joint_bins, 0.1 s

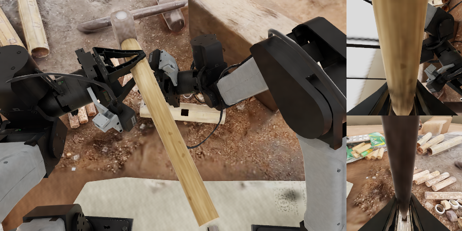R joints 30 129 60 39 -56 -25, 346 127 136, 1 96 -28, 100 -1 -1, 19. L joints 6 62 20 36 63 91, 280 107 319, 54 -84 -4, -9 0 -100, 34. Camera 16 26 666, 43 4 -90, 5 -100 -2

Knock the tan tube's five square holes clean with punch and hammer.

128 128 128 128 128 128 0 128 128 128 130 127 128 0
